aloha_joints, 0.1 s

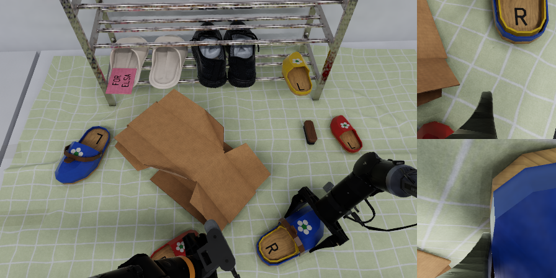R joints 1 106 -49 38 62 39, 222 -178 25, -30 55 -78, -89 -46 2, 87. L joints -63 78 -30 -22 8 25, 142 15 81, 24 -57 -78, -91 -41 2, 76. Camera 6 50 777, 54 -2 -84, -3 -100 0
[-1.094, 1.365, -0.528, -0.377, 0.137, 0.432, 0.76, 0.015, 1.848, -0.852, 0.662, 1.084, 0.679, 0.87]

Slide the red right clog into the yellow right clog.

[-0.994, 1.252, -0.454, -0.441, 0.230, 0.554, 0.76, 0.020, 1.854, -0.855, 0.653, 1.073, 0.693, 0.46]
